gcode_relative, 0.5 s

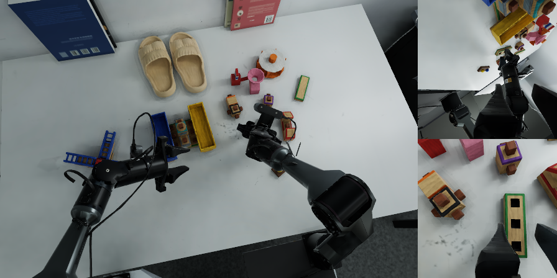R 381 -215 32, 40 -29 -87, -58 -82 1, 47. L 300 42 180, 18 -78 -60, 80 -24 55, 47. Camera 118 13 930, 29 -6 -96, -19 -98 0

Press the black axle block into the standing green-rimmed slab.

T1 G91 G1 X-1.3 Y3.2 Z4.7 A0.1 B-0.2 C0.1 S47.8
T2 G91 G1 X0.0 Y0.0 Z0.0 A0.0 B0.0 C0.0 S47.3
